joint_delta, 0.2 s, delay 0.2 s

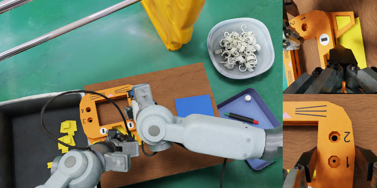R joints -31 67 -41 99 93 -23 73, 449 0 190, 48 5 -87, 7 -100 -2, 55. L joints 62 -47 11 -119 38 28 48, 348 55 218, 39 -40 -83, -87 13 -48, 0. Camera 114 61 1193, 35 -8 -94, -21 -98 0

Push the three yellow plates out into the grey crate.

R532523476467519513499485 L519493492493528496497500
